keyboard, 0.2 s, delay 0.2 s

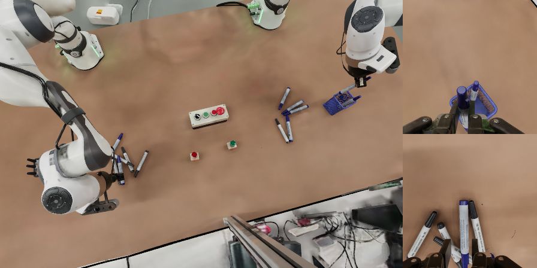R -359 854 60, -4 97 22, -98 0 -19, 30. L 642 741 430, 54 83 -9, -11 -3 -99, 15. Camera 951, 0 96 27, 100 0 0

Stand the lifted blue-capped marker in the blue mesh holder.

R> f16 w3 L> d17 f7 s2 k1 l5 x15
